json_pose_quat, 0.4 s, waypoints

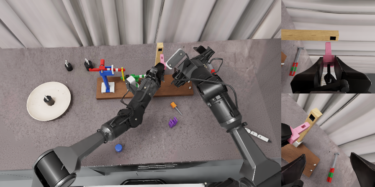R 422 -164 274, 83 7 -55, 45 -66 60, 90. L 409 -78 241, 85 -52 -2, 3 0 100, 21. Camera 2 9 852, 45 -1 -89, -3 -100 0
{"right": {"position": [0.422, -0.164, 0.274], "rotation": [0.167, 0.797, 0.377, 0.442], "gripper": 0.090}, "left": {"position": [0.409, -0.078, 0.241], "rotation": [0.611, 0.623, 0.353, 0.339], "gripper": 0.021}}

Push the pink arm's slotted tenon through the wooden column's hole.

{"right": {"position": [0.422, -0.165, 0.274]}, "left": {"position": [0.412, -0.074, 0.252], "rotation": [0.617, 0.607, 0.345, 0.361], "gripper": 0.000}}
